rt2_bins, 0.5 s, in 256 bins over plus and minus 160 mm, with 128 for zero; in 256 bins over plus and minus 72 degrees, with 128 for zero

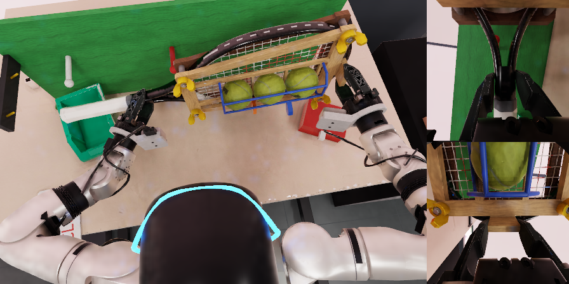R 329 -308 213, 98 17 -8, 6 12 99, 46. L 353 113 158, 88 -47 1, -7 -15 -99, 30. Camera 59 -4 692, 31 -4 -95, -11 -99 0

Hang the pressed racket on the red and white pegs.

0 128 128 128 128 128 128 252 128 128 128 128 128 128 255
